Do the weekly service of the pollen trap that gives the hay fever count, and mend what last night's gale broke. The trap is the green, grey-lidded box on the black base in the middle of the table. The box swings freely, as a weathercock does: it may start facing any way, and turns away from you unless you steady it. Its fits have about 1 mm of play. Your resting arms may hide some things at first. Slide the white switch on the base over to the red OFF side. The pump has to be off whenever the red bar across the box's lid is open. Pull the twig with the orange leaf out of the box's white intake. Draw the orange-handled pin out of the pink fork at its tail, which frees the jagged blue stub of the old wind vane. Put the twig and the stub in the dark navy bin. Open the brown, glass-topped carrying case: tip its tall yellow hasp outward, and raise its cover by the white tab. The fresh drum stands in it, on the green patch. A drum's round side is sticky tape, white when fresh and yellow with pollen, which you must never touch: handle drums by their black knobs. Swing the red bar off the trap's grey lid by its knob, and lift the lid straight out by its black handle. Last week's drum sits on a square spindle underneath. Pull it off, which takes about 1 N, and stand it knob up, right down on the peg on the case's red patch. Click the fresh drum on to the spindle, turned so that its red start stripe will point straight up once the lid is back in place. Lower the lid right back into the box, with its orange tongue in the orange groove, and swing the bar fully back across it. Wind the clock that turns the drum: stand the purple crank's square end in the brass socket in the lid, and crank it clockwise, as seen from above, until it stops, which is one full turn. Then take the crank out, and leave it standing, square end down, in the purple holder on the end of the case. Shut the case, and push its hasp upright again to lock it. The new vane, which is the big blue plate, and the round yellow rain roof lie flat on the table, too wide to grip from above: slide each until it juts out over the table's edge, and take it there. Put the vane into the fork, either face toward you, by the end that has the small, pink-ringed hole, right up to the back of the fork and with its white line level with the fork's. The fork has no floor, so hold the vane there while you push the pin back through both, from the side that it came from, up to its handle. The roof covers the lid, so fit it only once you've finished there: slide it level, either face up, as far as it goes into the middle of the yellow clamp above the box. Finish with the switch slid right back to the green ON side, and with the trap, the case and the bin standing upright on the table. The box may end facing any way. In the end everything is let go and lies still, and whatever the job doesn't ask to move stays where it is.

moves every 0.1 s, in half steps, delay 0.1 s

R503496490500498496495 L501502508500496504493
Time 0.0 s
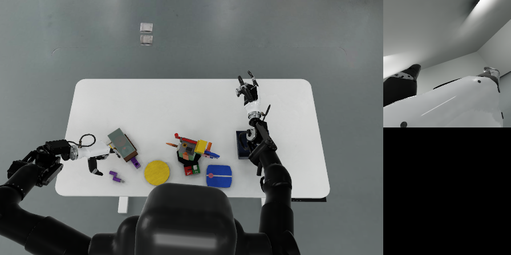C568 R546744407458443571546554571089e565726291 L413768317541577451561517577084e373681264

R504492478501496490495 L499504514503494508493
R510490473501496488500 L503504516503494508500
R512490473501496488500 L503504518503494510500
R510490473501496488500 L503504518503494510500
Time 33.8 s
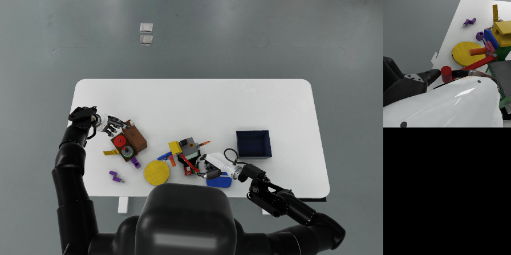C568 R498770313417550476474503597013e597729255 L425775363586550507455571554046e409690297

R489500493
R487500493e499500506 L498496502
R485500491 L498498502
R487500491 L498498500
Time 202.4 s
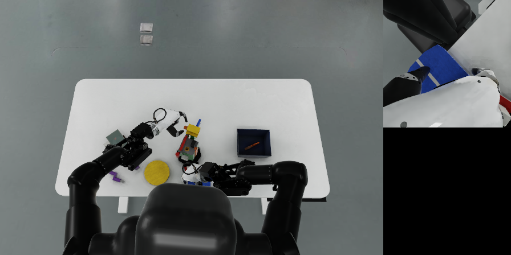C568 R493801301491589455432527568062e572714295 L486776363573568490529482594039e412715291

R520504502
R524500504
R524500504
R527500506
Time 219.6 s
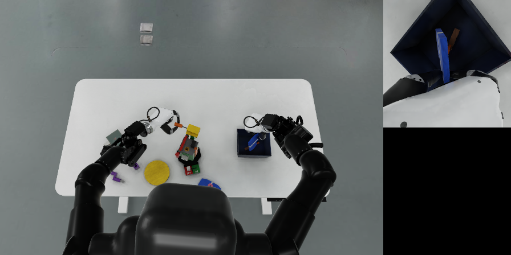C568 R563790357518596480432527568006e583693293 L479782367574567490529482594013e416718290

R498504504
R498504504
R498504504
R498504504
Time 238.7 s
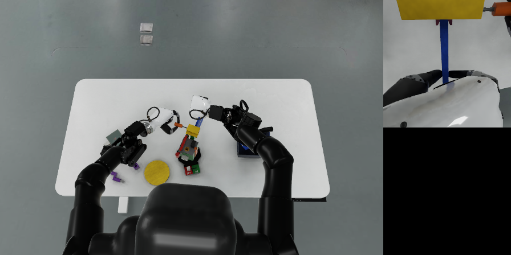C568 R503774378509597522408500538006e556694304 L479782367574567490529482594013e416718290

R497502488
R495500486496500502499
R498498494
hold
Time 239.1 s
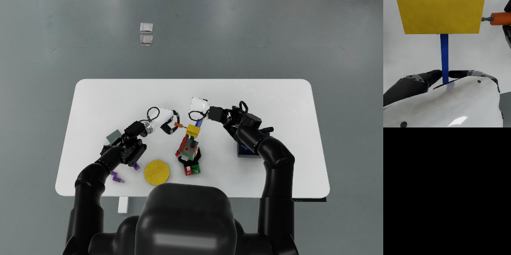C568 R502775375508598519408500538006e556694303 L479782367574567490529482594013e416718290

hold
hold
L506500496500502498492
R500498500 L513500493
R500498500 L513502493498502498492
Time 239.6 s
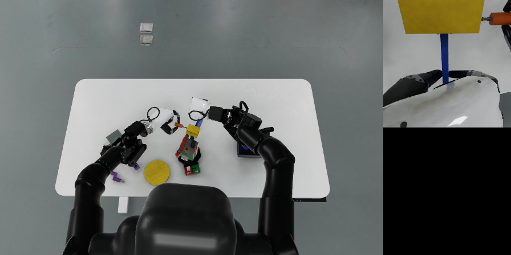C568 R502775375508598519408500538006e557694303 L479782367574567490530481594013e416718290

R500498500 L515502493
L514502495
L512500495
L512500495
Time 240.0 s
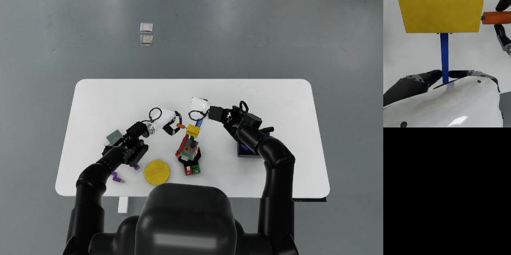C568 R502775375508598519408500538006e557693303 L482782366574566489530482594013e417718290

L512500495
L512500495
L510500495
L508502495
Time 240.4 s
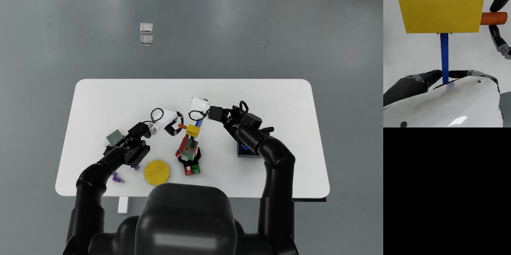C568 R502775375508598519408500538006e557693303 L483782366574566489530482594013e417718290

L510502495
L510502495
L510502495
L511500493
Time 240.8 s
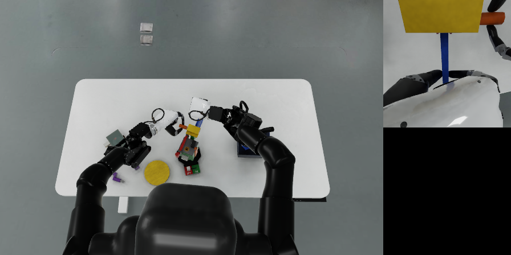C568 R503775375508598519408500538006e557693303 L484782365574566489530482594013e417718290

L511500493
L509502493
L508502495
L510502495
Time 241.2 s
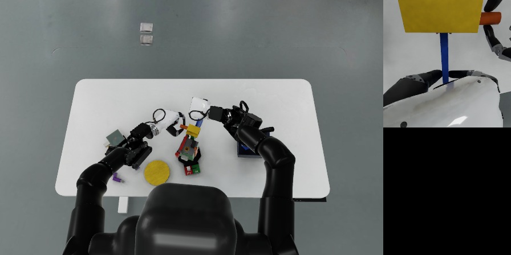C568 R503775375508598519408500538006e557693303 L485782365574566489530482594013e417718290

L510502495
L510502495
L510500495
L510500495
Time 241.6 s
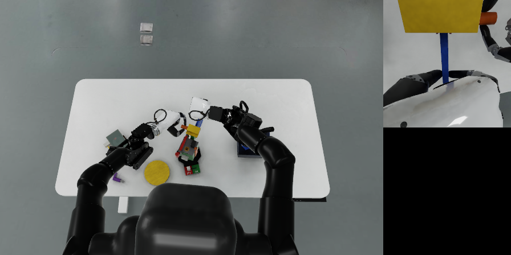C568 R503775376508598519408500538006e557693303 L486782364574566489530482594013e418718290

L508500495
L504500496
L504502498
hold
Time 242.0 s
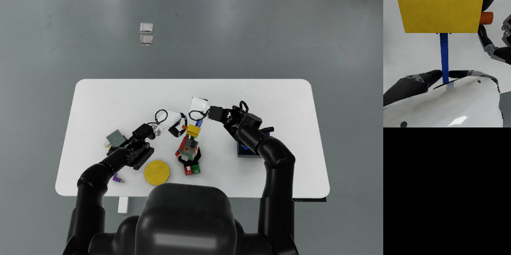C568 R502775376508598519408500538006e557693303 L487782364574566489530482594013e418718290

hold
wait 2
L502500498
L504500496
L506500496
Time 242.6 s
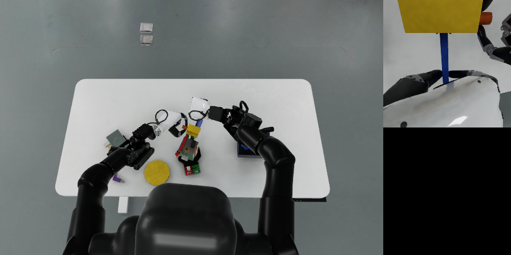C568 R502775376508598519408500538006e557693303 L488782364574566489530482594013e418719290

L504502498
L504502498
L506500498
L506500498
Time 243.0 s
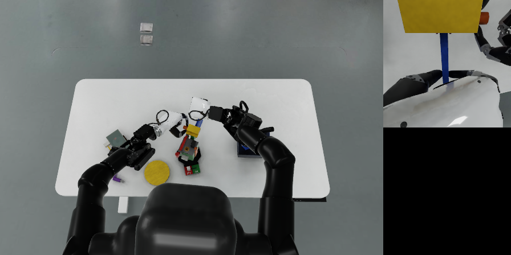C568 R502775376508598519408500538006e557693303 L489782363574566489530482594013e418719290

L506500496
L506500496
L506500496
L506502498
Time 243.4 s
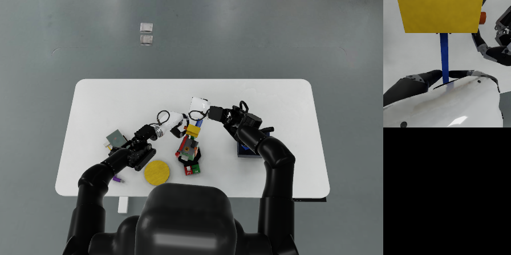C568 R502775376508598519408500538006e557693303 L490782363574566489530482594013e419719290

L506502498
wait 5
L502500498
L502500498500502500528
L502500498500502500528
